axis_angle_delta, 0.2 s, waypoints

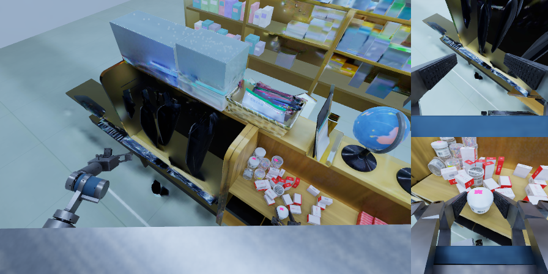R 336 -365 51, 80 -18 -58, -22 -98 -1, 56. L 574 400 213, 73 1 -68, 2 -100 0, 92. Base. Camera 51 -3 1003, 61 0 -79, -1 -100 -1

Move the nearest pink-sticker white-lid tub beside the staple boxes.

right position: 0.1 0.0 -0.4; rotation: -0.59 -0.21 0.78 0.3; gripper: 4.6
left position: 0.0 0.0 0.0; rotation: 0.24 0.71 0.67 0.1
base: 0.0 0.0 0.0
